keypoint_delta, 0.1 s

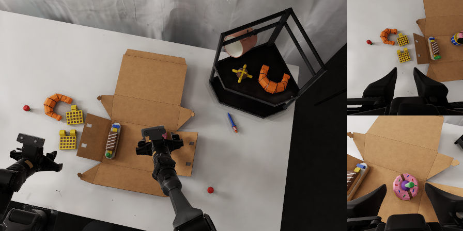R -56 1213 265, -11 79 61, 98 -1 19, 96. L -416 1110 193, 14 86 48, 96 0 -27, 43. Camera 1272, 0 96 28, 100 0 0

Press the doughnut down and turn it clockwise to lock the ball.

R504495501485495492489494514 L500500500496500502504500499
